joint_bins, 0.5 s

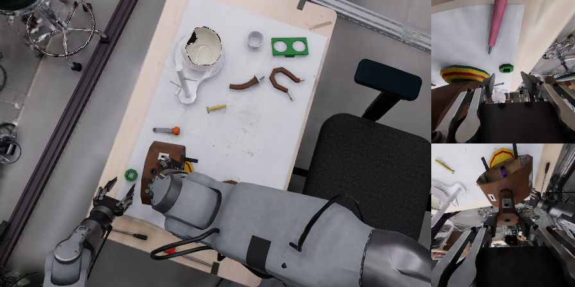R joints 94 73 -136 109 -12 25 -14, 530 -173 283, 45 9 -89, -17 98 1, 44. L joints -26 -72 96 -63 96 -8 -24, 624 -70 37, 23 -68 -70, 95 32 0, 56. Camera 399 -233 1037, 8 -11 -99, -78 -62 1

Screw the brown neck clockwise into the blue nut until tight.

120 140 146 123 207 100 64 0 128 128 128 128 128 128 128 142
